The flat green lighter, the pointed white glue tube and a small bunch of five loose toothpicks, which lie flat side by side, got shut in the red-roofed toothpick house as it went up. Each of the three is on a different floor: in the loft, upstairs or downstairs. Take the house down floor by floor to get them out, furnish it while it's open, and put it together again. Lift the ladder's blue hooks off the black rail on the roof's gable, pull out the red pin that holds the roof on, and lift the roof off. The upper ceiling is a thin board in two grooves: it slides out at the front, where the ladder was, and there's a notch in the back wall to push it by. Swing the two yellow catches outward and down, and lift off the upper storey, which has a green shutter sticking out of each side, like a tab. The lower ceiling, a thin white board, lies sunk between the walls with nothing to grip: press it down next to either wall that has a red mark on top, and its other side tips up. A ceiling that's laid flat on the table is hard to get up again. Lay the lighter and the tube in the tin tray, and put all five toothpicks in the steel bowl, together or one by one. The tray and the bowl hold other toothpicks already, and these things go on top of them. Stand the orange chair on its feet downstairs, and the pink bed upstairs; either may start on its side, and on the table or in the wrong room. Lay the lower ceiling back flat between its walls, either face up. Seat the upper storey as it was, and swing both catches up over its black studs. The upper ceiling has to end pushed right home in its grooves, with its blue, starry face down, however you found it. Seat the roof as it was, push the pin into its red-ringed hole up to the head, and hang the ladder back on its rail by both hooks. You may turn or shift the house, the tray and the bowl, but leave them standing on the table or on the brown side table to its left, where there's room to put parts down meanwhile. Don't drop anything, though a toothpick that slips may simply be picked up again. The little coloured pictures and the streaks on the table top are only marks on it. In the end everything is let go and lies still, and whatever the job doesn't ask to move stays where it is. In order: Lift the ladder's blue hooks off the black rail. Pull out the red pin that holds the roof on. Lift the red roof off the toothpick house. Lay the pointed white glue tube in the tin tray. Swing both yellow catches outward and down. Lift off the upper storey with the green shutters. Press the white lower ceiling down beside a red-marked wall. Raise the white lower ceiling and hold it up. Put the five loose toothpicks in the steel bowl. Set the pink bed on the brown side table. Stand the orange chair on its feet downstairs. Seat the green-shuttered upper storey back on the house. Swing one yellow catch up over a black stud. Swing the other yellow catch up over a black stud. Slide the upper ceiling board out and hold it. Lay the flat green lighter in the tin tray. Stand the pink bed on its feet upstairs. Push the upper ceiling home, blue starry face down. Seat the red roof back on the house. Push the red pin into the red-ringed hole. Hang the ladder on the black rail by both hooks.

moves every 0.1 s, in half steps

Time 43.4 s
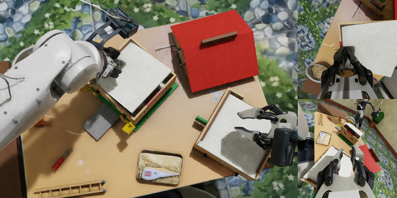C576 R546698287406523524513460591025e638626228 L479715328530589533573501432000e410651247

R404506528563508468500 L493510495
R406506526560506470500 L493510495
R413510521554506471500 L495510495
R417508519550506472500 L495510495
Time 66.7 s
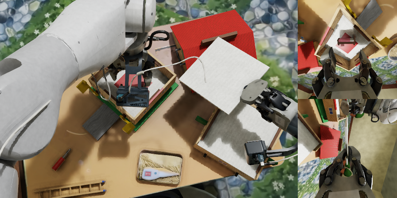C576 R550690304427528562479404519005e638619223 L488715315499597477400500503073e454613271

L503502496
L503502496
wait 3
L503522496
L501544496
L499550496
L498542500
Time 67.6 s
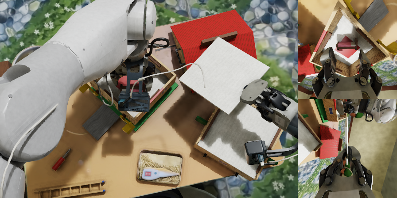C576 R550690304427528562479404519005e638619223 L488722313499597477400500503073e455618271

L498530502
L498520502
L497510504
L498508502
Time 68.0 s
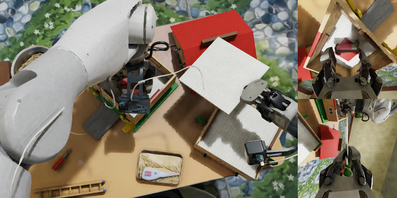C576 R550690304427528562479404519005e638619223 L488726313500597477400500503073e456621270

L498504502500502502474e496514499
L498502502500502502474e496512499
L504500501498498498481
L500500502500498498481
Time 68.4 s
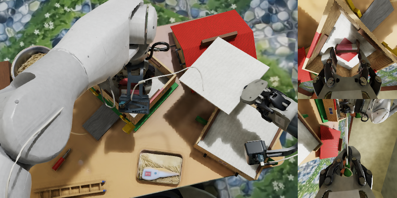C576 R550690304427528562479404519005e638619223 L488726313498597476400499504067e455623270

L500500502500500498481
L500476502
L500454502
L499424506
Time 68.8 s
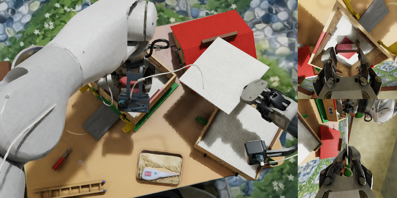C576 R550690304427528562479404519005e638619223 L488720313499597476400500504067e454618271

L499410504
L499440504
L497478504
hold
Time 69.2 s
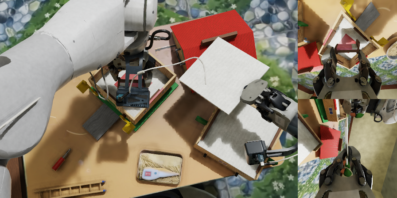C576 R550690304427528562479404519005e638619223 L488711313499597476400500504067e451610271

L498498502
L498498502
L497498504
L499498504
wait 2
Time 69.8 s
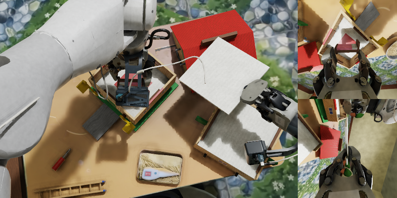C576 R550690304427528562479404519005e638619223 L488711314499597477400500504067e450610271

hold
L496484481500482500490
L491472460500464502490
L486464450500458500490
L491466446500456498490
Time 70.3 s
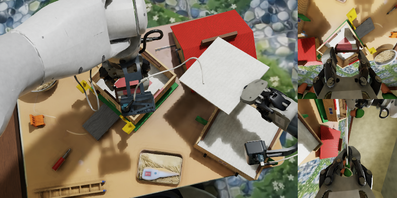C576 R550690304427528562479404519005e638619223 L486706307504597478403499477067e440603270

L493476449498456498490
L494488453498456498490e439486486
L496496457498460500490e451488486
L487498462500464502490
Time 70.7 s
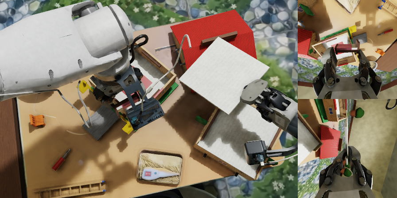C576 R550690304427528562479404519005e638619223 L485704299512597481415500447067e427600267

L491496462500464500490
L491498459498464500490e474474484
L489498458498462500490e486458484
L481500461500460502490
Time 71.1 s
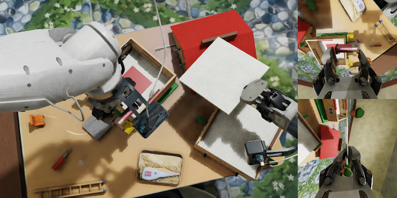C576 R550690304427528562479404519005e638619223 L484703291519597484434500425067e421595263

L478502451499452504490
L480502441500444502490
L478506437500440502490
L478508435498438502490
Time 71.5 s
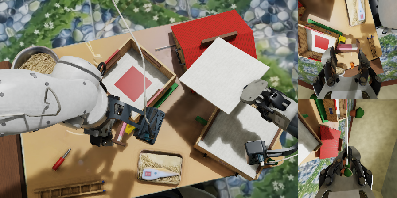C576 R550690304427528562479404519005e638619223 L481704282523597494473500404067e415590259

L480516435498440502490
L484522439498440502490
L484552435498448500490
L485578431498454500490e469574502
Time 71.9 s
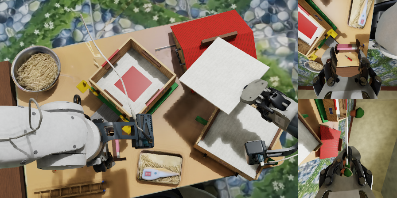C576 R550690304427528562479404519005e638619223 L478711272523597506515502401067e409595256

L485602433494460499490e478600511
L491612444494462499490
L493596465496478499490
L499574478496496499490
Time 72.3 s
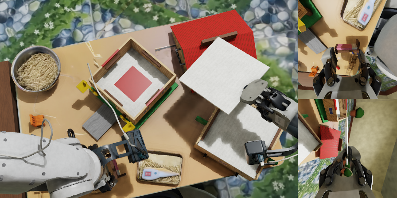C576 R550690304427528562479404519005e638619223 L476730264522597509535500406067e407611259

L499546492
L499530496
L498518498e498520498
L498512498e496516497
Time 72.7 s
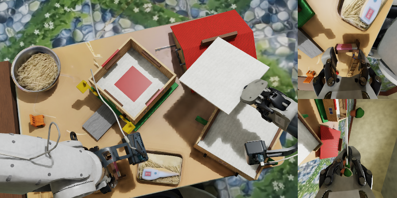C576 R550690304427528562479404519005e638619223 L476735264522597508534500406067e409616259

L501506496498500500514
L502502498498500500508
L502500498500500500505
hold
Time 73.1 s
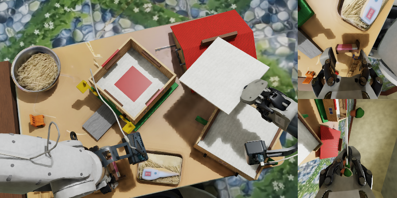C576 R550690304427528562479404519005e638619223 L476736264522597508535500406075e408617259

hold
hold
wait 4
L493466505
L488434513
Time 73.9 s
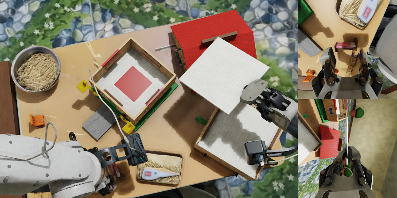C576 R550690304427528562479404519005e638619223 L475732263522597507534499406074e406614258

L453436552502502498488
L418458584502506498488
L392474603504502501482e445466446
L388478602504502501488e452482451
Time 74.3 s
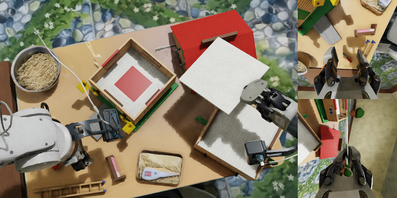C576 R550690304427528562479404519005e638619223 L463724275524597506529499404059e398605251

L383486591502502498484
L378494585504504499490
L365512563502506500487
L357524548502508500492
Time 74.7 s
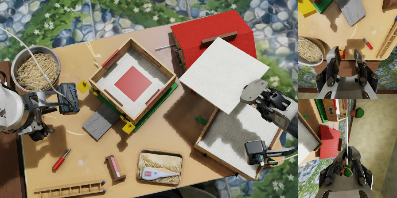C576 R550690304427528562479404519005e638619223 L437724292526596505522500402040e392604244

L408520522500502500495e479522477
L463508505e486516484
hold
hold
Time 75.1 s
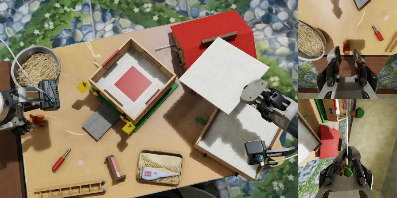C576 R550690304427528562479404519005e638619223 L429726293526596505522499402037e390607241

L496500499
L496500499
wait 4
L496522501
L492544503
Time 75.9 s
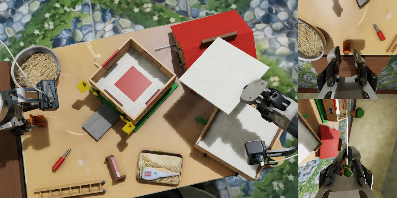C576 R550690304427528562479404519005e638619223 L428728294526596505522499402037e390608242

L494550501
L498544502
L502530502
L504518501
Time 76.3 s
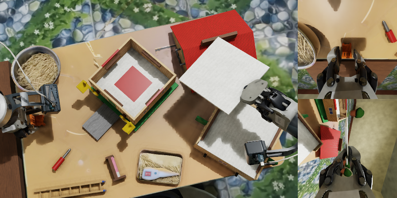C576 R550690304427528562479404519005e638619223 L427736293526596505522499403037e392613245

L504510503
L504508503
L504504503502502500474
L504500503502502500474
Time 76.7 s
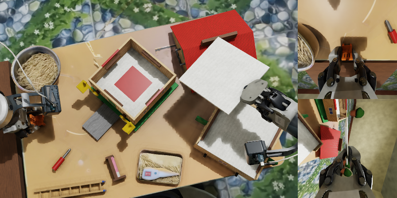C576 R550690304427528562479404519005e638619223 L427737294526596505522499402028e392614245

L504500501500500500484
L504500501500500500485
L504498501500500500485
L504498501500500500485
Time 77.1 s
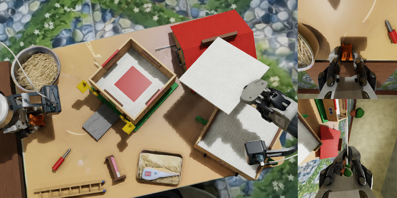C576 R550690304427528562479404519005e638619223 L427737294526597505522499402027e392613245

L504488501
L502476502
L500458502
L498446500e478476471
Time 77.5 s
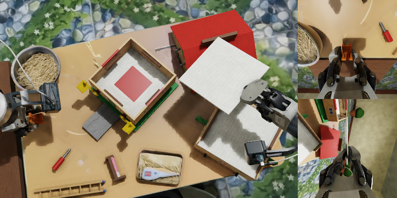C576 R550690304427528562479404519005e638619223 L428732293525597505522499402027e391611244

L500464500e483486476
L503486504
hold
hold
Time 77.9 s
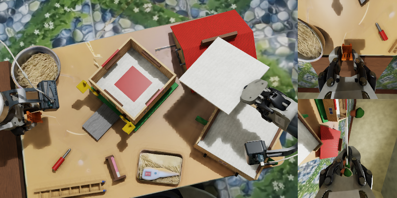C576 R550690304427528562479404519005e638619223 L428729294526597505522499402027e390609241

hold
L544462516500492500490
L588428534500482500490
L619408548504482497490
L615412545504482499490e527478528
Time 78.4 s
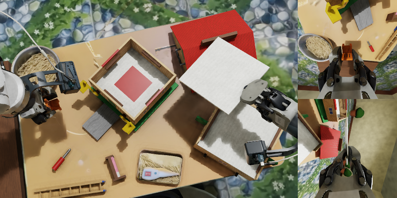C576 R550690304427528562479404519005e638619223 L444716300525597508535499406027e394605246

L617432546502480500490e537492539
L625448547502480498490
L629480545500480498490
L631502550502476500490
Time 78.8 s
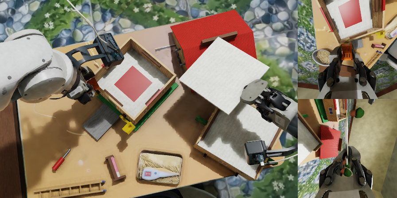C576 R550690304427528562479404519005e638619223 L469707310523596513551500414027e405605256

L633522550500474500490
L637530548500476500490e599568557
L581520529500486500490e557552530
L533508506
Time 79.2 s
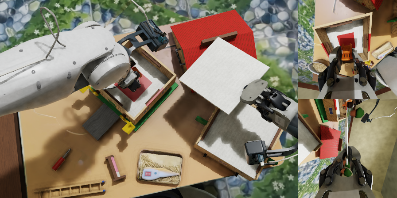C576 R550690304427528562479404519005e638619223 L489711317521596516561500421027e420614265

L497502504
hold
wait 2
L500526500
L500552500
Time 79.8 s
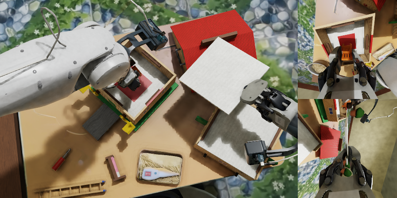C576 R550690304427528562479404519005e638619223 L489714318521596517562500421027e420615266

L499564496
L497562496
L498546498
L498532498
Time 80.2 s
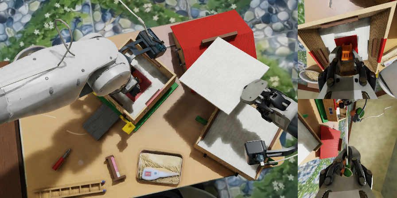C576 R550690304427528562479404519005e638619223 L489724317521596516562500422027e423621266

L498516500e498518498
L498512500e496514497
L500504500500498498514
L500502502500500498510
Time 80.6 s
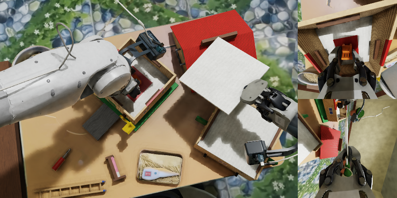C576 R550690304427528562479404519005e638619223 L489726317521596516562500422029e423624266

L500500500500500500507
hold
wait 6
L500466500
L500432500
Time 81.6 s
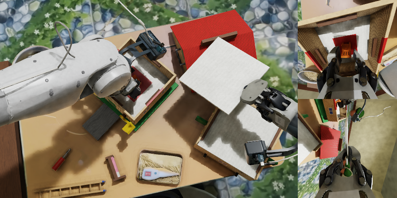C576 R550690304427528562479404519005e638619223 L489725316521597516562499421036e422623266

L494420503507500495500
L486428498513500490500
L475450489522502483505
L472462482529502478505
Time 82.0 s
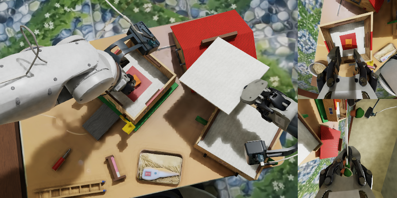C576 R550690304427528562479404519005e638619224 L486709317530591528561504421039e409615259

L464480469530500474506e401516426
L463486463532500470500e403528413
R457506502498500502497 L458500450531498466505
R413514505496502503497 L455510444531496464500
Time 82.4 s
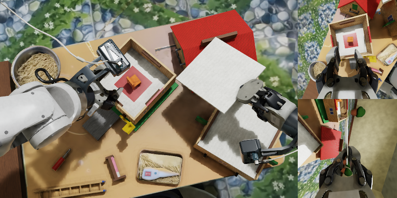C576 R545692305428529563479404521005e638623226 L479705311549571550563511423045e392620243

R385510501497500506497 L452530435527492463500
R389510503497500506497 L455540431521490460500
R395510504497500506497 L455548429519488462500
R397510505497500506497 L450550435519488466500
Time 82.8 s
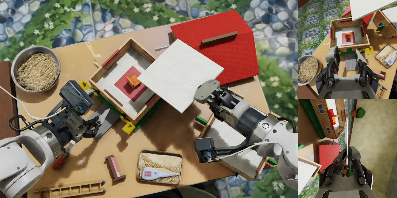C576 R523695305428529563482404523005e633640239 L472709300563542565570507429046e383628228

R402512505 L452552435516490468500
R404512506497500504497 L452552437516490468500
R404514508 L469540458508492483500
R404514508497500504497e433582536 L488526480
